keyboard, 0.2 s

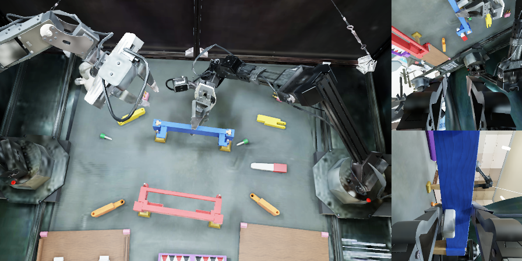R 6 811 302, -39 0 -92, -1 -100 0, 36. L -88 570 287, 66 73 -20, 53 -25 81, 27. Camera 924, 1 94 35, 100 -1 0

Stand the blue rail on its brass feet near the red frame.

R> f6 x36
